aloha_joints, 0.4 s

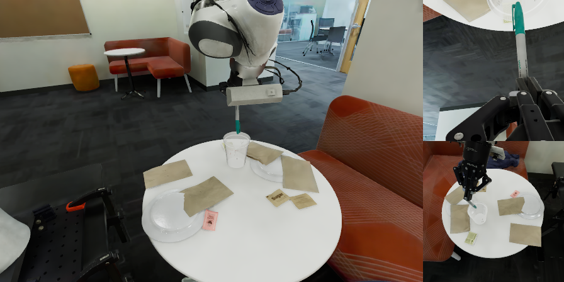R joints -22 28 29 -114 46 148 -105, 661 151 245, 24 59 -77, -93 38 0, 9. Camera 299 -398 489, 37 77 -52, 89 -45 -4
[-0.382, 0.492, 0.514, -1.983, 0.811, 2.589, -1.837, 0.10]

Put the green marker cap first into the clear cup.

[-0.383, 0.656, 0.524, -1.969, 0.864, 2.708, -1.978, 0.00]
